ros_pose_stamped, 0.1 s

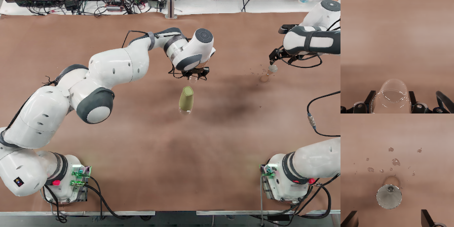R 496 -537 173, 0 0 -100, 1 -100 0, 83. L 466 -108 91, 8 1 -100, 0 -100 -1, 47. Camera -87 14 1043, 34 0 -94, 0 -100 0
right_pose: {position: {x: 0.4959, y: -0.5368, z: 0.1734}, orientation: {x: 1.000, y: 0.005, z: 0.000, w: 0.001}}
right_gripper: {position: 0.0832}
left_pose: {position: {x: 0.4662, y: -0.1085, z: 0.0911}, orientation: {x: -0.999, y: -0.001, z: -0.040, w: 0.007}}
left_gripper: {position: 0.0467}

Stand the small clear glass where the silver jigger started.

right_pose: {position: {x: 0.4961, y: -0.5367, z: 0.1733}, orientation: {x: 1.000, y: 0.005, z: 0.001, w: 0.001}}
right_gripper: {position: 0.0826}
left_pose: {position: {x: 0.4654, y: -0.1084, z: 0.0901}, orientation: {x: -0.999, y: -0.004, z: -0.034, w: 0.003}}
left_gripper: {position: 0.0063}
